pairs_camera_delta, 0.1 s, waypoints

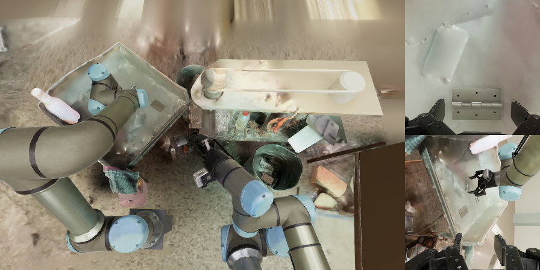R -24 28 714, -52 -43 74, -20 -77 -60, 46. L -403 -140 1089, 2 35 94, -96 27 -8, 88. Camera 1461, -1 -35 -94

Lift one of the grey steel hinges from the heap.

R: position x=+0 y=+0 z=+0 rotation rx=+0.0 ry=+0.0 rz=+0.0 grip=-1 | L: position x=+1 y=+5 z=+14 rotation rx=-0.3 ry=-0.2 rz=+0.0
